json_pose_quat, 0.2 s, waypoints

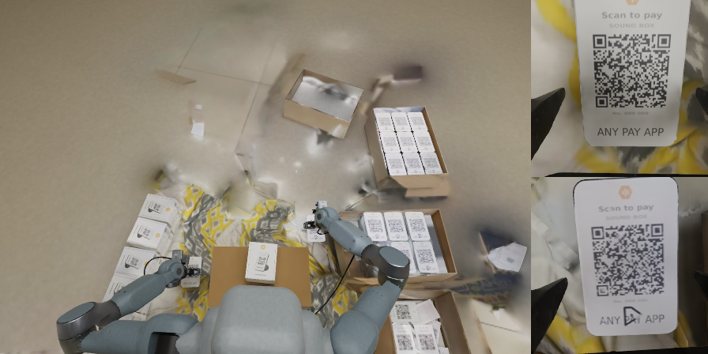R 539 -245 84, 17 2 -99, 7 -100 0, 101. L 282 382 81, 17 1 -99, 6 -100 0, 101. Camera 27 -15 1568, 48 3 -88, 5 -100 -1
{"right": {"position": [0.539, -0.245, 0.084], "rotation": [0.005, -0.996, -0.033, -0.086], "gripper": 0.101}, "left": {"position": [0.282, 0.382, 0.081], "rotation": [0.002, -0.996, -0.031, -0.085], "gripper": 0.101}}

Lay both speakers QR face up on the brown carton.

{"right": {"position": [0.540, -0.246, 0.079]}, "left": {"position": [0.284, 0.382, 0.077], "rotation": [0.002, -0.996, -0.032, -0.085]}}
